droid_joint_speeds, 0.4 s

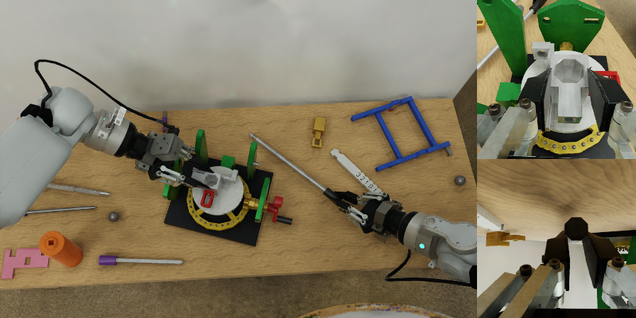R joints -6 25 -68 91 -122 -16 3, 458 -190 247, 60 61 -52, -71 70 0, 18. L joints -12 -51 54 -57 -44 -18 76, 477 87 348, -26 -80 -54, -95 30 1, 34. Camera 129 45 1214, 41 -3 -91, -6 -100 0

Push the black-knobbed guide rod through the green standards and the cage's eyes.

[0.34, -0.21, 0.13, -0.08, 0.21, 0.26, 0.81, 1.00, 0.00, 0.00, 0.00, 0.00, 0.00, 0.00, 0.00, 1.00]
